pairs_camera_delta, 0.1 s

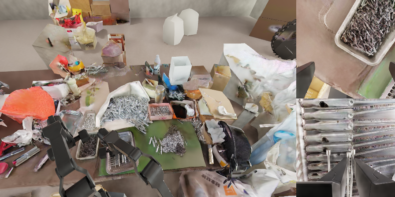R -186 341 841, -3 60 80, 97 -17 15, 7. L -394 268 725, -11 59 80, 78 -45 44, 85. Camera 879, 1 -69 -73

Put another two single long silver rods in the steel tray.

R: position x=+0 y=+3 z=+3 rotation rx=-0.1 ry=+0.0 rz=+0.0 grip=+12 | L: position x=+0 y=+0 z=+0 rotation rx=-0.1 ry=+0.1 rz=+0.0 grip=+1
